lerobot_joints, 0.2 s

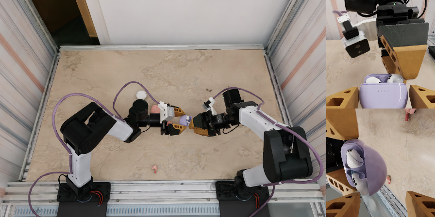R joints 9 83 43 -39 -60 14, 217 -125 118, -4 87 -49, -2 -49 -87, 44. L joints -42 113 41 64 47 4, 247 -82 130, 2 -100 -10, -100 -2 0, 49. Camera -167 -7 962, 49 0 -87, -1 -100 -1
{"right_j1.pos": 8.8, "right_j2.pos": 83.5, "right_j3.pos": 42.6, "right_j4.pos": -38.9, "right_j5.pos": -60.5, "right_j6.pos": 13.6, "right_grip.pos": 48, "left_j1.pos": -42.1, "left_j2.pos": 112.7, "left_j3.pos": 40.8, "left_j4.pos": 64.1, "left_j5.pos": 46.8, "left_j6.pos": 3.8, "left_grip.pos": 53}

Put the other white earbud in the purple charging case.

{"right_j1.pos": 8.8, "right_j2.pos": 83.6, "right_j3.pos": 42.7, "right_j4.pos": -38.6, "right_j5.pos": -59.5, "right_j6.pos": 14.2, "right_grip.pos": 47, "left_j1.pos": -42.1, "left_j2.pos": 112.7, "left_j3.pos": 40.8, "left_j4.pos": 64.1, "left_j5.pos": 46.8, "left_j6.pos": 3.8, "left_grip.pos": 6}
